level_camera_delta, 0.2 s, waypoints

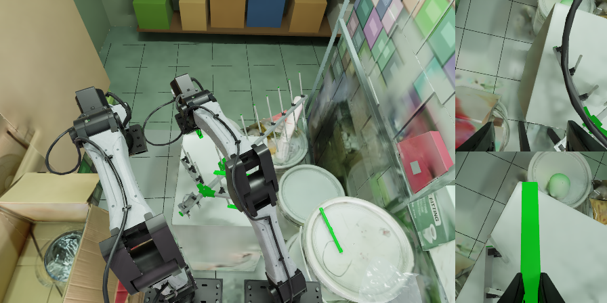R -105 732 585, -13 87 47, 89 -10 44, 12. L -244 622 417, -1 88 47, 96 -12 25, 49. Camera 1839, 1 84 54, 100 -1 0

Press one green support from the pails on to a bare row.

R482554482491491497488 L499499499500500500501
